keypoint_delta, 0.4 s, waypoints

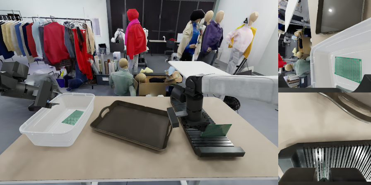R 294 392 419, 23 97 10, -4 -9 100, 1. L -380 314 525, 55 57 61, -12 78 -61, 48. Camera 477, 1 46 89, 100 -3 0

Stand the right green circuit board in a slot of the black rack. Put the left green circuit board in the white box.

R500505500502500506502500497 L500500500500503497500496503
